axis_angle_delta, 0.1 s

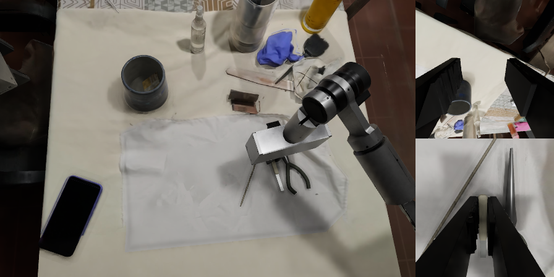R 439 -158 18, 0 -1 -100, 20 -98 1, 9. L 584 338 208, 25 -3 -97, 88 43 21, 51. Camera 265 49 770, 28 -8 -96, -7 -100 6

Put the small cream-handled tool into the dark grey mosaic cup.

right position: 1.8 1.6 3.7; rotation: 0.42 -0.88 0.23 6.7; gripper: 0.7
left gripper: 5.0
